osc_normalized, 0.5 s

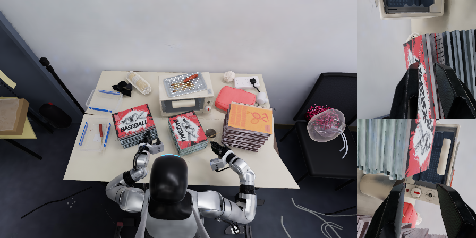R 277 -180 147, 69 63 -35, 26 24 94, 31. L 330 132 150, 94 -8 -33, -33 3 -94, 17. Camera -113 -44 1037, 51 3 -86, 4 -100 -2

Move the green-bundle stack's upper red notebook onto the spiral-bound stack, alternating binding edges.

[0.000, 0.000, 0.000, 0.000, 0.000, 0.000, 0.22, -0.004, -0.010, -0.003, 0.003, -0.001, -0.026, 0.56]
